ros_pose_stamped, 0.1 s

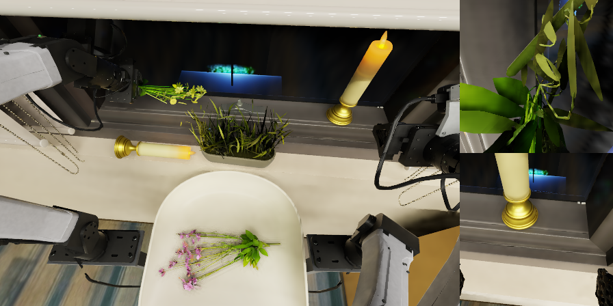R 190 -349 240, 84 1 -54, 1 -100 -1, 94. L 381 241 179, 62 -9 -78, 77 -10 63, 17. Camera -79 -23 573, 54 2 -84, 2 -100 -1
right_pose: {position: {x: 0.1896, y: -0.3486, z: 0.2401}, orientation: {x: -0.877, y: -0.004, z: -0.481, w: 0.006}}
right_gripper: {position: 0.0940}
left_pose: {position: {x: 0.3810, y: 0.2410, z: 0.1792}, orientation: {x: 0.709, y: 0.621, z: 0.216, w: 0.255}}
left_gripper: {position: 0.0165}

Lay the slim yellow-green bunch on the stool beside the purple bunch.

right_pose: {position: {x: 0.1896, y: -0.3485, z: 0.2402}, orientation: {x: -0.876, y: -0.004, z: -0.481, w: 0.006}}
left_pose: {position: {x: 0.3707, y: 0.2372, z: 0.2117}, orientation: {x: 0.686, y: 0.599, z: 0.229, w: 0.343}}
left_gripper: {position: 0.0116}
